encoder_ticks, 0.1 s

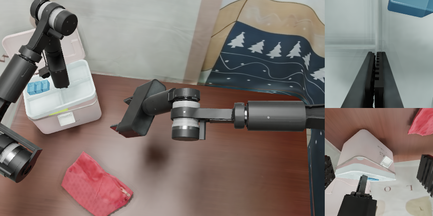R joints -14 92 -9 -87 -118 -46 23, 462 112 216, 17 59 -79, -97 26 -1, 79. L joints -127 -95 115 -76 -13 120 -144, 578 326 153, -15 5 -99, 89 44 -11, 2. Camera 70 -43 1045, 46 5 -89, 11 -99 0
1886,3100,1949,1062,703,1530,2310,79,603,965,3355,1188,1895,3412,412,2

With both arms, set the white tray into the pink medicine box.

1886,3100,1949,1062,703,1530,2310,80,605,975,3354,1185,1895,3413,419,0
